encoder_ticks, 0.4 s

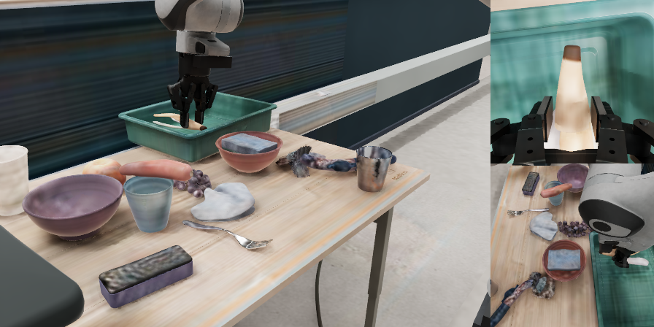R joints -7 61 -9 -57 17 114 124, 762 -134 80, 0 14 -99, 15 98 14, 32. Camera 23 597 409, 57 -72 -40, -79 -62 0
1964,2737,1951,1400,2241,3348,3463,32

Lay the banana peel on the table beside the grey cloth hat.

1953,2786,1939,1592,2238,3224,3510,0
